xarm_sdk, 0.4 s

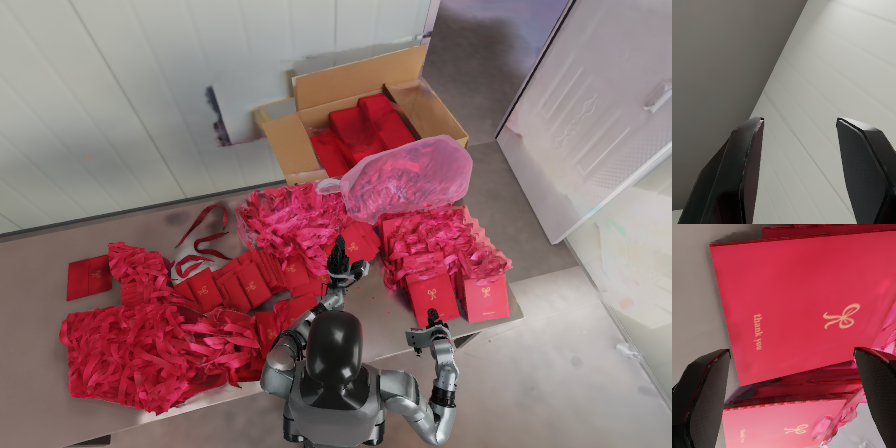R 226 -282 73, 67 -7 -74, 72 28 63, 60. L 369 29 258, 46 6 88, 88 -15 -45, 35. Camera -105 12 1186, 50 3 -87, 9 -100 2
right.set_servo_cartesian([225.9, -281.7, 72.8, 139.6, 13.8, 100.0])
right.set_gripper_position(626)
left.set_servo_cartesian([369.0, 29.0, 258.5, -26.9, -7.1, -96.2])
left.set_gripper_position(363)

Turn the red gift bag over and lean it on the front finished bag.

right.set_servo_cartesian([231.0, -280.0, 105.7, 139.3, 13.7, 99.5])
right.set_gripper_position(625)
left.set_servo_cartesian([369.0, 29.1, 258.3, -27.0, -7.0, -96.2])
left.set_gripper_position(362)
